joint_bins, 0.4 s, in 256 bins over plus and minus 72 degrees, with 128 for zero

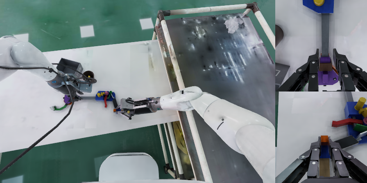R joints 62 -73 -65 34 -60 -50 -29, 279 80 47, 1 77 -63, 100 -2 -1, 13. L joints -84 57 75 -60 110 66 -25, 359 281 58, 0 -5 -100, -100 -1 0, 27. Camera 138 0 809, 32 -6 -95, -2 -100 5

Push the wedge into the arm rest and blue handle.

129 128 128 127 129 127 128 75 128 128 128 128 128 128 128 73
